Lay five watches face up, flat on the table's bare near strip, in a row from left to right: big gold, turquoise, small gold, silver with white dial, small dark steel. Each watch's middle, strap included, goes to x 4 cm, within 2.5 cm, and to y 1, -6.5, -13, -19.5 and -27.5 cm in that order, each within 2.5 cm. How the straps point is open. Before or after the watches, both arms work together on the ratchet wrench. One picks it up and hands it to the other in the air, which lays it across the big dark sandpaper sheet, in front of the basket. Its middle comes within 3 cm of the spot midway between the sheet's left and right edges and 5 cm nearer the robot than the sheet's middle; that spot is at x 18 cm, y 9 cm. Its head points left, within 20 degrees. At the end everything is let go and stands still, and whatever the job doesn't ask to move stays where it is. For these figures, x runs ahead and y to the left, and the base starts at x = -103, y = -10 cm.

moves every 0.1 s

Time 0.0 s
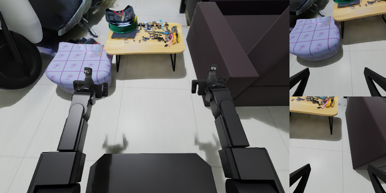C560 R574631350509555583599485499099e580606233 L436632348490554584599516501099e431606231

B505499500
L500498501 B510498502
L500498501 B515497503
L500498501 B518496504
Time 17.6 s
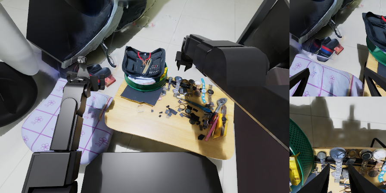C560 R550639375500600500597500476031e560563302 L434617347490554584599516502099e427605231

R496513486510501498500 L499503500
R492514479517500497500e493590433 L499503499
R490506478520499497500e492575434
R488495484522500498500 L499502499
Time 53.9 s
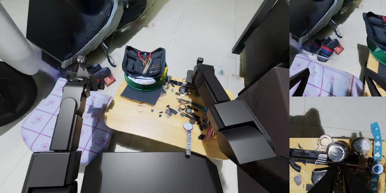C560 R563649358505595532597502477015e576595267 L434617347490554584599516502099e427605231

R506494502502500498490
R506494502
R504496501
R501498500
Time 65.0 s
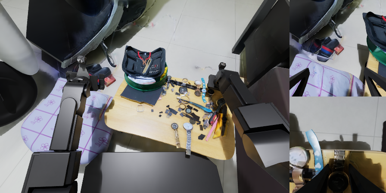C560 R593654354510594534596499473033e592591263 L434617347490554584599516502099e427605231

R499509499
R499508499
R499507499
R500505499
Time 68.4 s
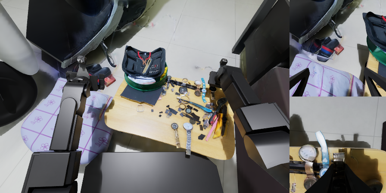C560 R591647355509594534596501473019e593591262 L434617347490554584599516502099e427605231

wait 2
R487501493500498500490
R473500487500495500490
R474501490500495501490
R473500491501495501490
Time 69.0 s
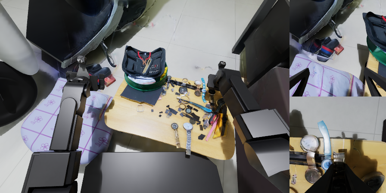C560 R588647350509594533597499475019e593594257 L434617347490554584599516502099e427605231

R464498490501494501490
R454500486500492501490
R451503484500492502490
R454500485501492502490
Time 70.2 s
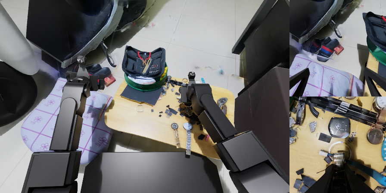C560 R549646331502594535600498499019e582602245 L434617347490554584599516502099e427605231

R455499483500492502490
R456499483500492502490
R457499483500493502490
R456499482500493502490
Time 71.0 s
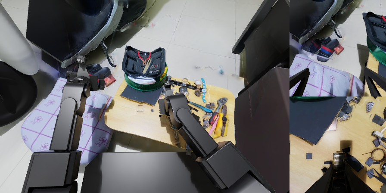C560 R522646318497594535599498515019e571606240 L434617347490554584599516502099e427605231

R457499481499493502490
R457499481500493502490
R457498482500493502490
R458502481499493502490
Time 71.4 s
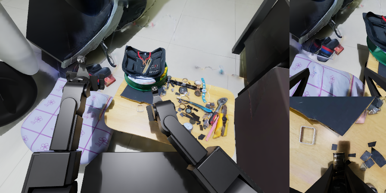C560 R509646312493594534597498524019e565608238 L434617347490554584599516502099e427605231

R462503484500493501490
R468506485499494501490
R479507489498497501490
R488513493e497500505
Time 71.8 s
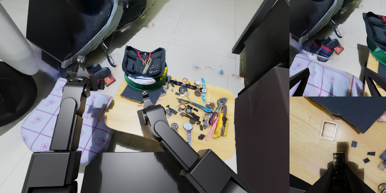C560 R500646308490593534596500528019e560608237 L434617347490554584599516502099e427605231

R492515497e500499507
R493516497499497499490
R497512502
R496511501
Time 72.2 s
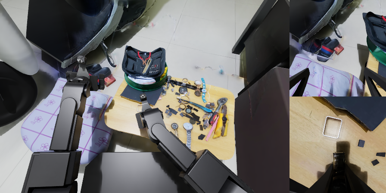C560 R499651307490593534596500528019e560608238 L434617347490554584599516502099e427605231

R496508501
R495508501
R495508501
R496509501e501499510
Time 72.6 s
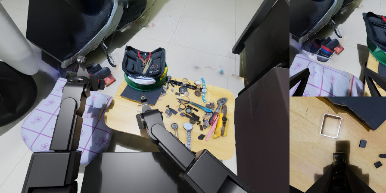C560 R499653307491593534596499529019e560608238 L434617347490554584599516502099e427605231

R496507501e502499510
R497503504
R499500506
R498500506501499500526
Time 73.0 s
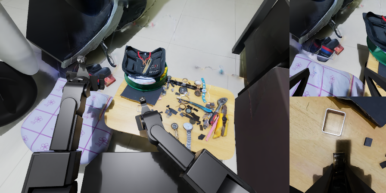C560 R498655305490594533596500529020e560608239 L434617347490554584599516502099e427605231

R498500506501499500526
R498500505500499499522
R499500503500499499505
hold
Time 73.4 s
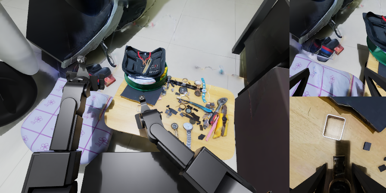C560 R498655307490593534596500530044e560608240 L434617347490554584599516502099e427605231

hold
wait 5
R500489501
R500478501
R510472511503502501485
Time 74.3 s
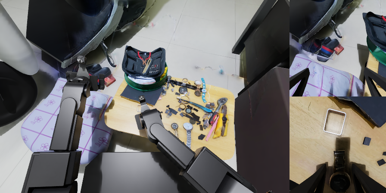C560 R498653305491595530595500530044e561608240 L434617347490554584599516502099e427605231

R521472520504504502485
R526480519503504501493
R530487520502505501500
R530492520501505501500
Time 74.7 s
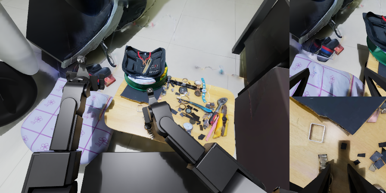C560 R506647311492594533597500526028e566607243 L434617347490554584599516502099e427605231

R534494522502506501500
R535494522502506501500
R535494521502506500500
R534493522502506500500
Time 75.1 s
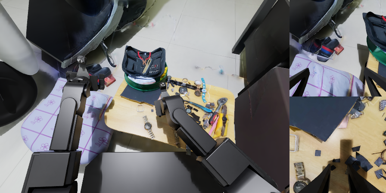C560 R521646318495594533598499518028e574605245 L434617347490554584599516502099e427605231

R534494523502506501500
R535496523501506500500
R537497521501506499500
R537499521501506500500
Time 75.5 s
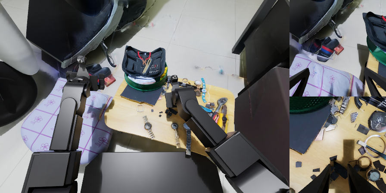C560 R533644327496594535599500512028e580602248 L434617347490554584599516502099e427605231

R537499520500506500500
R538499520500507499500e518491510
R537498521501507500500
R538498521501506499500
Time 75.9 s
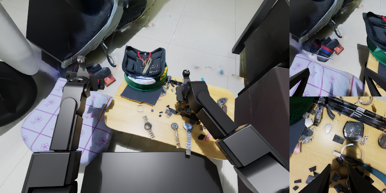C560 R544644333498594535600500505028e586599251 L434617347490554584599516502099e427605231

R537499519500506499500
R536499520500506500500
R537499520500506500500
R538499520500507499500
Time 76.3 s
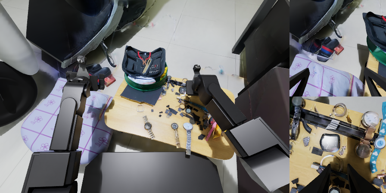C560 R557644341500594534600500498028e590596254 L434617347490554584599516502099e427605231

R538499519500507499500
R536499519500506500500
R538499519501506500500
R538501519501507500500
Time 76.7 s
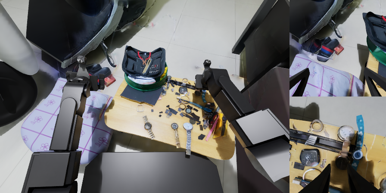C560 R572643349503594535600500490028e594592259 L434617347490554584599516502099e427605231

R534502516500506500500
R527503513499505500500
R523502510500504500500
R516501507500503500500
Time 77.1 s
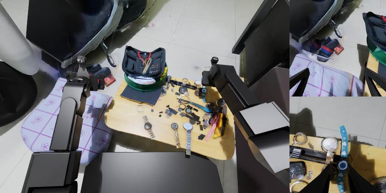C560 R581644354505594534599500485028e596589262 L434617347490554584599516502099e427605231

R510506503
R505509502
R503511501
R501509501
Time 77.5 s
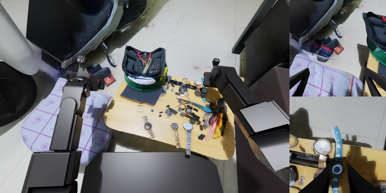C560 R584647354507594534599499484028e596589263 L434617347490554584599516502099e427605231

R501508502
R500506503
R500507502
R498506502
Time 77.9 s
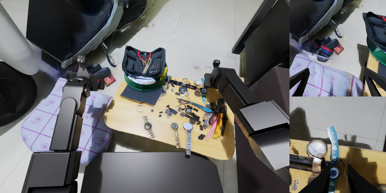C560 R586650355507594534599498484028e596589263 L434617347490554584599516502099e427605231

R497504501
R495501502
R494499502
R494499502
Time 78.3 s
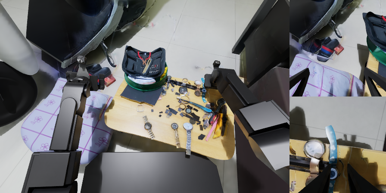C560 R586650354508594534599498484028e596589263 L434617347490554584599516502099e427605231

R494499503
R495499502
R497499502
hold
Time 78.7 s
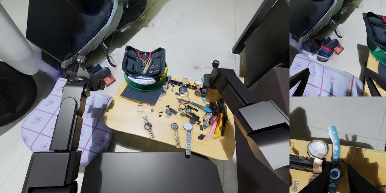C560 R585650355507594534599499484028e595589264 L434617347490554584599516502099e427605231

hold
R497503501500501500500
R495506500
R495510499
R500512498
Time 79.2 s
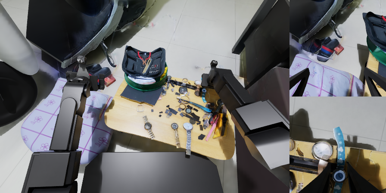C560 R583652356506593535599500483028e594589264 L434617347490554584599516502099e427605231

R503512497
R502511498
R500510499
R500510498
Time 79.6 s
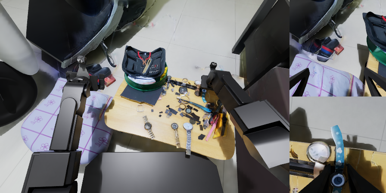C560 R583654356506593535598500483028e593590265 L434617347490554584599516502099e427605231

R501510497
R501507498
R501505498
R500504498
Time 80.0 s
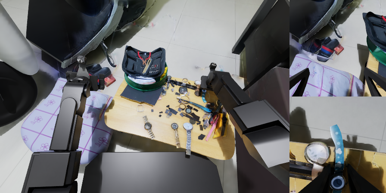C560 R584655356506594535598500483029e593590265 L434617347490554584599516502099e427605231

R500505497
R500505497
R500504497
R501504497
R501504497
R501504498
R501504498499501500472
R501504497499501500472
R500504496499501500486
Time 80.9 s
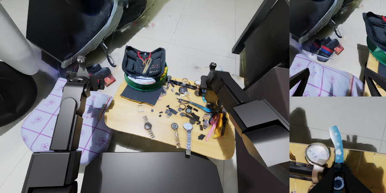C560 R583655356506594535598500482014e592589266 L434617347490554584599516502099e427605231

R500503497500500500487
R500503498500500500487
R501503497499500500487
R500499497
R501494498
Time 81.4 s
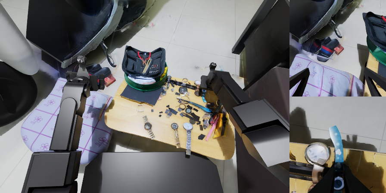C560 R583655356507594534598500482014e592589266 L434617347490554584599516502099e427605231

R500487499
R501481500
R499475504503499500490
R503472506504499499490
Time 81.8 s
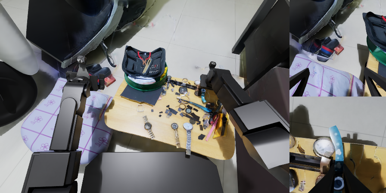C560 R581652354505595532598501482014e593590264 L434617347490554584599516502099e427605231

R505480505503499499490
R505489503
R504494501
R504494501
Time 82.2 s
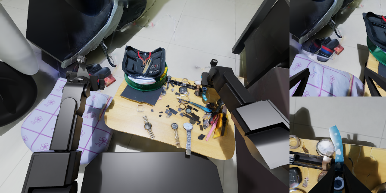C560 R581649355505594533598501482014e594589264 L434617347490554584599516502099e427605231

R504494502
R505495502
R504496502
R502497501
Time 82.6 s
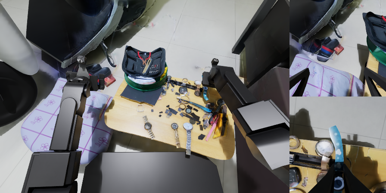C560 R582647355505594534598501483014e595589264 L434617347490554584599516502099e427605231

hold
hold
hold
hold
R490501490500499500490
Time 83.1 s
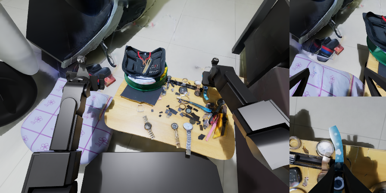C560 R582647355506594534598500483014e595590263 L434617347490554584599516502099e427605231

R479500480500498500490
R478502482500497500490
R474500484501496501490
R470497482501496501490
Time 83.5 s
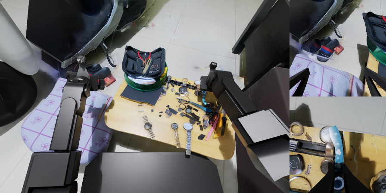C560 R577646347506594534599499484014e595593257 L434617347490554584599516502099e427605231

R464498476501494501490
R473502483500495501490
R471500485501496502490
R468497483501496501490
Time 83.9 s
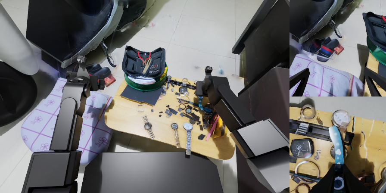C560 R570646340506594535599498488014e594595251 L434617347490554584599516502099e427605231

R460499475500494502490
R467502481500496503490
R471500484501496502490
R470497482501496501490
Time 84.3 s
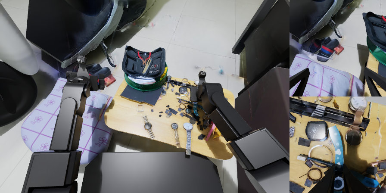C560 R561646332505593535600498492014e592598246 L434617347490554584599516502099e427605231

R461499475500495502490
R468502482500496502490
R470500483500496502490
R471497481500496501490
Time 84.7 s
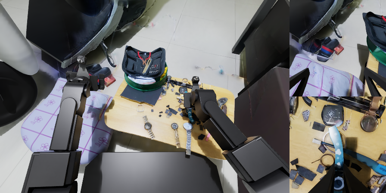C560 R554646325504594535600497495014e590600242 L434617347490554584599516502099e427605231

R462499474500495503490
R469501481500496503490
R471500482500496502490
R471498481500496501490
